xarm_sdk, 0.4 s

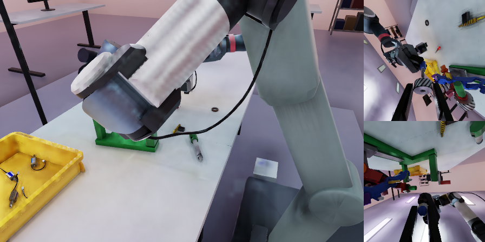R 286 -66 182, 22 94 -26, -96 26 13, 16. L 306 -1 218, -1 -90 -44, 39 40 -83, 36. Camera -87 676 538, 33 -77 -54, -92 -39 -1
right.set_servo_cartesian([286.1, -65.7, 181.8, 153.0, 72.8, -131.1])
right.set_gripper_position(292)
left.set_servo_cartesian([306.1, -1.2, 218.1, -117.7, 20.2, 169.2])
left.set_gripper_position(668)

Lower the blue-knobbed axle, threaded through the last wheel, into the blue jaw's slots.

right.set_servo_cartesian([286.2, -65.6, 181.9, 152.8, 72.8, -131.3])
right.set_gripper_position(0)
left.set_servo_cartesian([305.2, -4.9, 215.5, -117.7, 20.2, 169.3])
left.set_gripper_position(0)
